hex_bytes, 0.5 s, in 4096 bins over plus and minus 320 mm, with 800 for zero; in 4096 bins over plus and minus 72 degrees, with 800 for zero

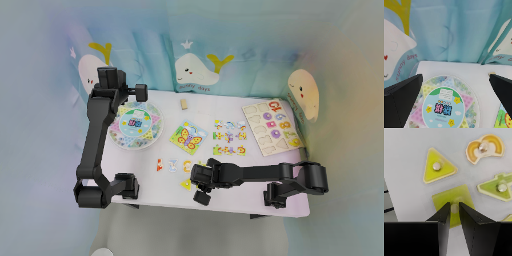R 53 910 196, -31 94 12, 37 0 93, 8. L -251 654 512, 1 62 78, 100 1 -2, 86. Camera 953, 1 89 46, 100 -1 0

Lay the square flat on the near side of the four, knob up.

7EC803847800801801FFF800800800800800800000
